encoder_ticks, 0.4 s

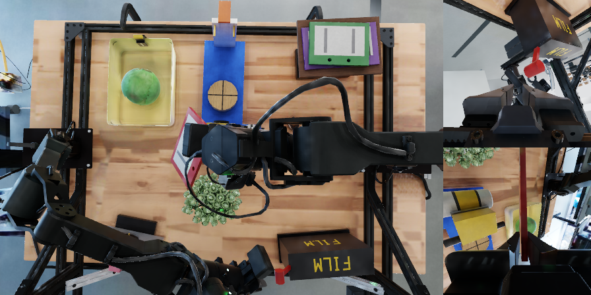R joints 1 106 106 -50 10 -90, 21 33 255, 15 63 -77, 0 77 63, 7. L joints -30 124 106 -15 -2 22, -302 -85 192, -39 -74 -55, 72 -62 32, 9. Camera -14 -5 737, 3 2 -100, 2 -100 -2
2063,3260,3254,1478,2158,1029,7,1709,3459,3256,1877,2022,2301,9

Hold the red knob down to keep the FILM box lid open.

2108,3244,3261,1460,2199,1060,0,1707,3467,3261,1900,1999,2258,8
